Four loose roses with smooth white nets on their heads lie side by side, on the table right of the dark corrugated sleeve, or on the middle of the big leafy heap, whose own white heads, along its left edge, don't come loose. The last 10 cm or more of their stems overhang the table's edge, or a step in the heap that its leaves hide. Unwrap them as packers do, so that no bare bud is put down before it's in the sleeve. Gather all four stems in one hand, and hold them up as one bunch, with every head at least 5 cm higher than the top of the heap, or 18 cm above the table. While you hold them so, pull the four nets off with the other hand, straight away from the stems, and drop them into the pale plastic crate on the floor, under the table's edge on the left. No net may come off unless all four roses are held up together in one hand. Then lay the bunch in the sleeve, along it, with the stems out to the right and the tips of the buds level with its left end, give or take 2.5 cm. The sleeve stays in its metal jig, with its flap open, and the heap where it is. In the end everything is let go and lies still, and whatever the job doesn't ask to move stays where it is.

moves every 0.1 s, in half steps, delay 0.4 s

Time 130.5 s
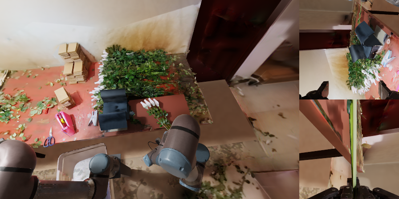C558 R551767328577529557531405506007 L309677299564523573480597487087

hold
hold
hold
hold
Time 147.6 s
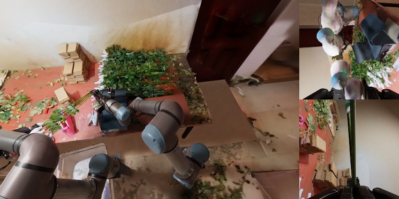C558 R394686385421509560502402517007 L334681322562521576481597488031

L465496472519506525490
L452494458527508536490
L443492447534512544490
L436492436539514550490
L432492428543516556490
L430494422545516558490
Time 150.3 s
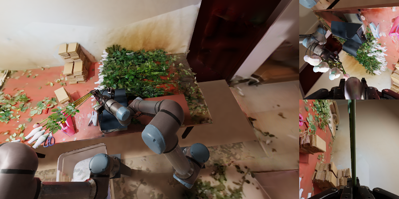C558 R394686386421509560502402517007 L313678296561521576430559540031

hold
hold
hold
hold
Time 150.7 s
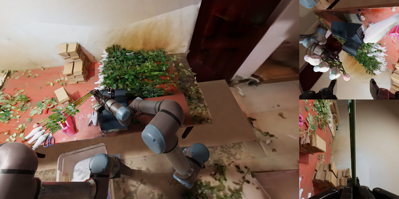C558 R394686386421509560502402517007 L313678296561521576430559540064

hold
hold
hold
hold
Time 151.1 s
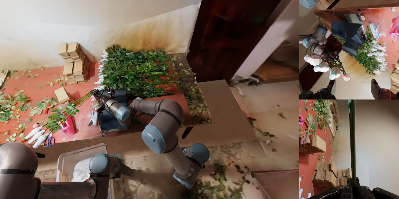C558 R394686386421509560502402517007 L313678296561521576430559540065

hold
hold
L503500503499498497500
L510498507494496492500
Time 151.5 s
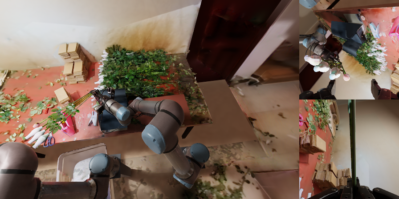C558 R394686386421509560502402517007 L313678296561521576430559540065

L520496517486494485500
L531492527478490476500
L544490539470486468500
L557490551464484460500
L568490557461480452500
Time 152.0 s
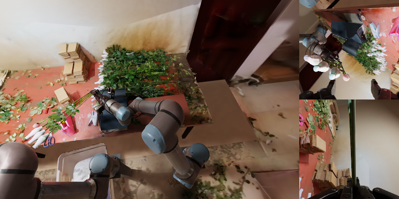C558 R394686386421509560502402517007 L313679296561521576431561539065

L576492559458478447500
L582494559457478443500
L585496558457478443500
L584498554459478443500
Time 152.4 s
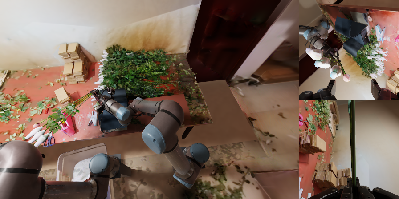C558 R394686386421509560502402517007 L318678300559522577437573528065

L579500548460480446500
L571502541465482451500
L561504534471484459500
L547502525480488471500
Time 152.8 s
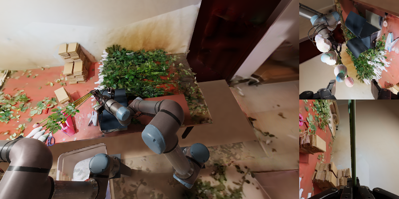C558 R394686386421509560502402517007 L327677306557523579454588508065

L530502518487492481500
L517500512493496489500
L510500507495500494500
L506500506
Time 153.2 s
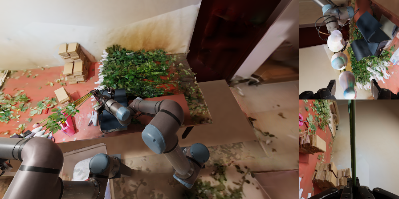C558 R394686386421509560502402517007 L335677311555523580473596491065

L503500503
L503500503
hold
hold
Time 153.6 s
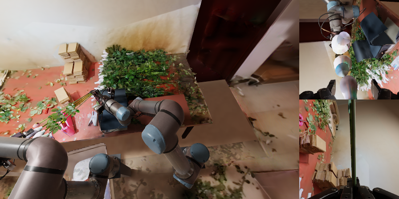C558 R394686386421509560502402517007 L338677313554523581480597486065

hold
L498502499502500501460
L498502499502500501460
L497504497502498501460
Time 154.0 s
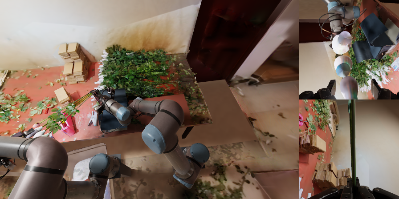C558 R394686386421509560502402517007 L338677313555523580480597486065

L497504497
L497504497500498500460
L499504497500498500460
L499502497500498500466
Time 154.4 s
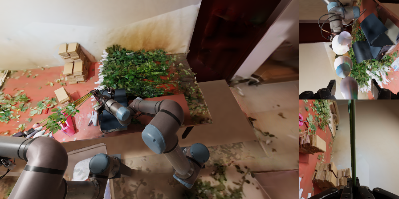C558 R394686386421509560502402517007 L339677313555523580480597486065

L499502497500498500468
L499502497498498499468
L499500497498500499468
hold
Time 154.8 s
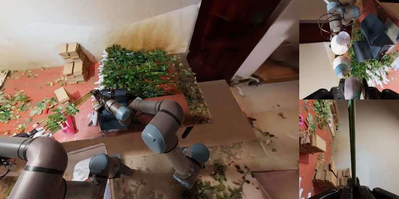C558 R394686386421509560502402517007 L338678313555523580479597487032

hold
hold
hold
hold
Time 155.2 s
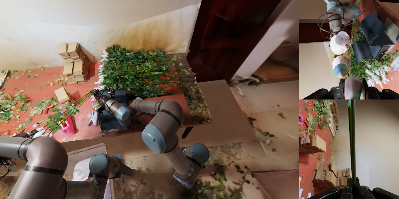C558 R394686386421509560502402517007 L338678313555523580480597486032

L496500499501500503490
L490498493506502508490
L481498481512504516490
L470494470519506527490
L457492455524510537490
L448492444530512545490
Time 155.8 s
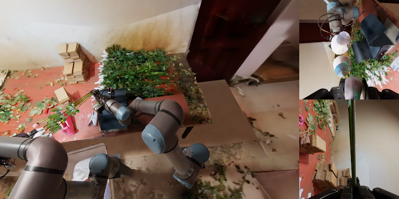C558 R394686386421509560502402517007 L338678313555523580479597486032

L442490431536516553490
L438490424539516556490
L438492418542518559490
L439492414542518561490
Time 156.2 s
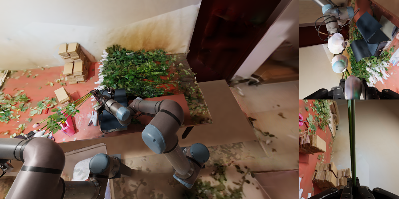C558 R394686385421509560502402517007 L336677310555523580472596491031

L443494413540518559490
L449494415539516556490
L457496424535514549490
L466498435529512541490
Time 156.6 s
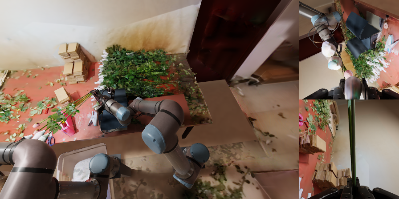C558 R394686385421509560502402517007 L329676302555524580452587507031

L475500452522510530490
L485500468515506519490
L491500482509504511490
L495500490505502506490
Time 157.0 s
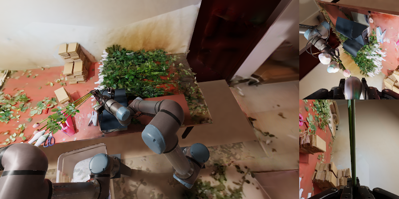C558 R394686385421509560502402517007 L321675291555523580432568526031

L497500495
hold
hold
hold
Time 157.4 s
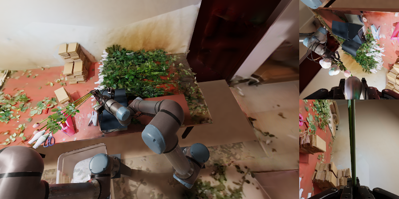C558 R394686385421509560502402517007 L319675286555523580427560533031

hold
L500500500500500500534
L500500500500500500534
L500500500500500500534
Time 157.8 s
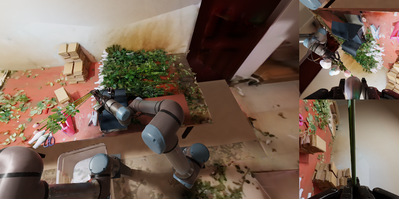C558 R394686385421509560502402517007 L319675286555523580426558534031

L500500500500500500534
L500500500500500500534
L500500500500500500519
hold
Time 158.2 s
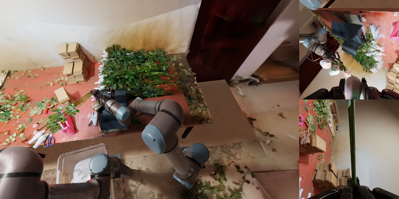C558 R394686385421509560502402517007 L319675286555523580426558534031

hold
hold
hold
hold
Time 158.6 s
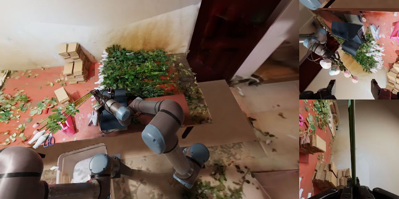C558 R394686385421509560502402517007 L319675286555523580426558534065

hold
hold
hold
L501500503499498497500
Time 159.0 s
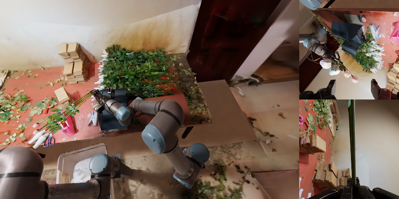C558 R394686385421509560502402517007 L319675286555523580426558534065

L510498509494496494500
L521496521488492484500
L533494534481488475500
L548494549475484465500
L561494561470482457500
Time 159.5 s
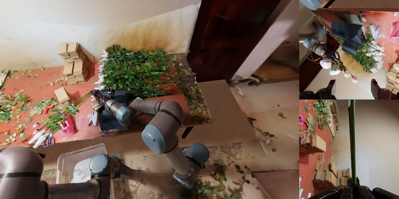C558 R394686385421509560502402517007 L319675286555523580426559534065

L573496569466480449500
L582498574463478444500
L588502574462476440500
L590504572462474440500
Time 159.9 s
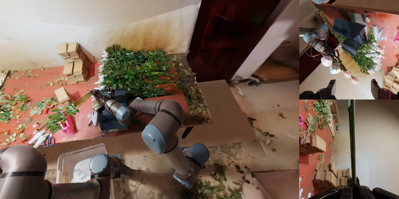C558 R394686385421509560502402517007 L322675289553523582431568526065

L590508566464476441500
L586510560467478444500
L578510552472480449500
L567510542478484457500
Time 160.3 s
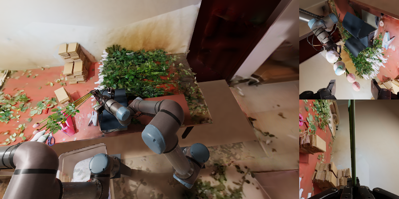C558 R394686385421509560502402517007 L331674297550524583447584508065

L549508532482488469500
L533506521490492480500
L521504515493496489500
L512502510497500495500
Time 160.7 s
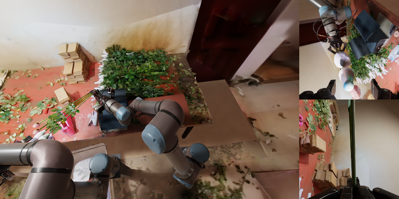C558 R394686385421509560502402517007 L341675304548524585468594491065

L506500506
L505500506
L503500505
L503500503
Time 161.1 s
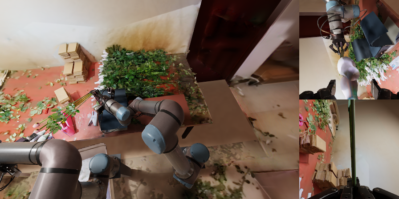C558 R394686385421509560502402517007 L346676306546524585478596484065

hold
hold
L500502500500500500460
L498504499500500500460
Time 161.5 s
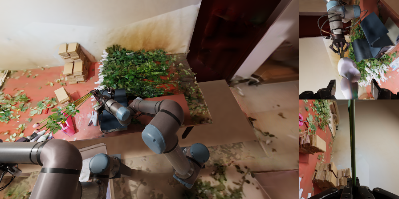C558 R394686385421509560502402517007 L346676307547524585479597484065

L499506497500498500460
L499506497
L498504499500498500460
L498502499500498500460
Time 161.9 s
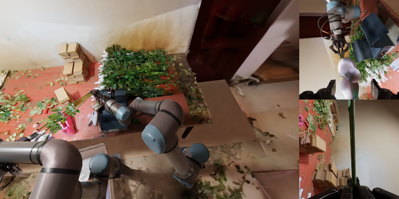C558 R394686385421509560502402517007 L346676307547524585479597485065

L498500499500500500465
L499500497500500500467
L499500497500500500467
L495500496499500502467
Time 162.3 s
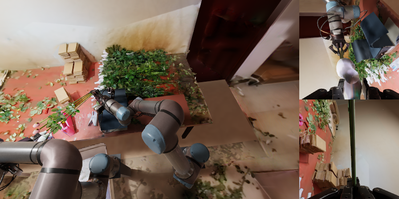C558 R394686386421509560502402517007 L346677307547524585479597485034

L488498490504502508490
L477494480507504517490
L466492468514508528490
L455488457520510538490
L444488445525514548490
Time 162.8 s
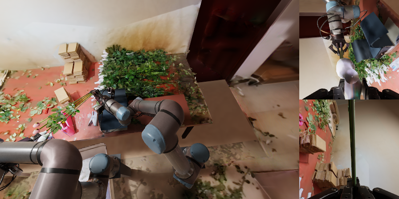C558 R394686386421509560502402517007 L346677307547524585479597485032

L437486434529516555490
L434488425533518561490
L433488418535518563490
L435490414537518564490
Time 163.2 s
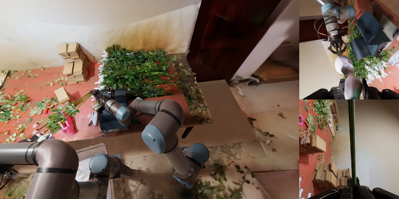C558 R394686385421509560502402517007 L343676304547524585469595490032

L439492414535518563490
L444494417534516559490
L452496424529516553490
L462496436524512543490
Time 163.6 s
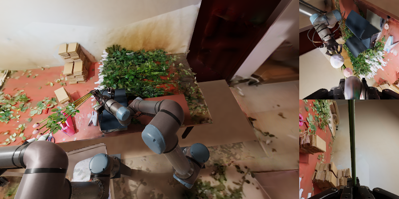C558 R394686385421509560502402517007 L335674296547525585447585505032

L471498451519510533490
L483498467512506521490
L490500480507504513490
L495500490505502506490
